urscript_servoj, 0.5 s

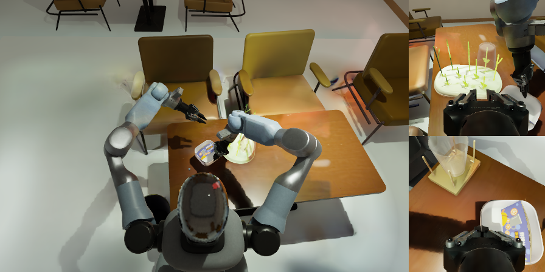R joints -115 -64 69 87 56 12 -60, 445 -64 86, -22 34 -91, 78 62 5, 2. L joints 134 68 -93 -46 -78 3 77, 617 -14 219, -12 -78 -61, -99 15 0, 22. Camera -174 7 1234, 56 -1 -83, 0 -100 1
servoj([-2.0153, -1.1133, 1.2082, 1.5249, 0.9853, 0.2157, -1.0478]) # right
rq_move(250) # right
servoj([2.3322, 1.1900, -1.6219, -0.8111, -1.3555, 0.0499, 1.3470]) # left
rq_move(201) # left

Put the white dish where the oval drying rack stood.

servoj([-1.9572, -1.0345, 1.1721, 1.6417, 0.9638, 0.1773, -1.0091]) # right
rq_move(255) # right
